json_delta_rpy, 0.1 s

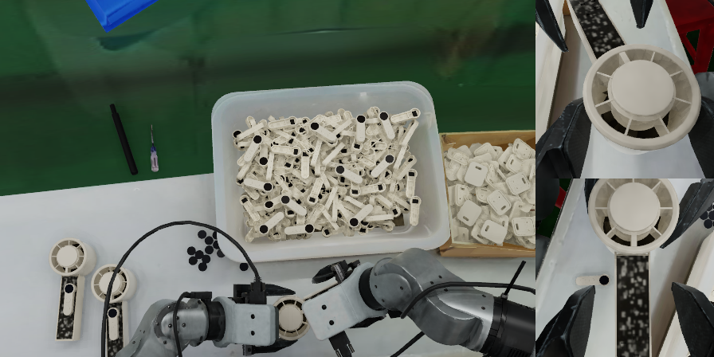R 168 -95 121, -5 45 -89, 93 34 12, 53. L 152 -41 98, -3 -87 -49, -99 9 -9, 56. Camera 149 -11 867, 26 -2 -97, -10 -100 0

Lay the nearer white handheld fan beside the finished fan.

{"right": {"position": {"x": -1.0, "y": -0.1, "z": 4.4}, "rotation": {"roll": 0.0, "pitch": 0.0, "yaw": 0.5}, "grip": 0.65}, "left": {"rotation": {"roll": -0.3, "pitch": 0.1, "yaw": 0.0}, "grip": 0.51}}
